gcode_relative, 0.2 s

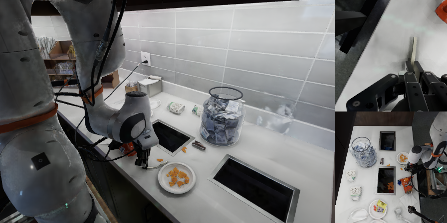R 292 88 13, 1 0 -100, 84 54 1, 8. Camera 16 -346 574, 60 62 -50, 72 -70 -1

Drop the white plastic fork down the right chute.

G91 G1 X0.0 Y0.0 Z4.0 A0.0 B0.0 C0.0 S0.0
